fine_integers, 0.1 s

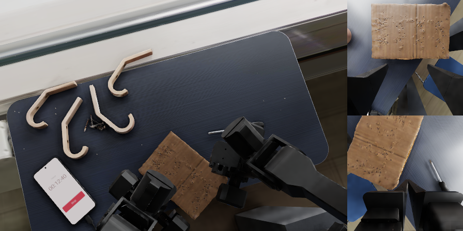R 249 -144 52, 19 27 -94, 82 -57 0, 0. L 215 39 55, 18 -29 -94, -84 -54 1, 86. Camera 198 4 904, 23 -7 -97, -29 -96 0
24888,-14378,5172,-26189,-13631,-4536,0,21519,3856,5535,25747,-14034,4520,8600

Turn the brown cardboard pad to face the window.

24670,-14085,3949,-26173,-13651,-4511,0,21696,3639,4335,25752,-14042,4496,8600
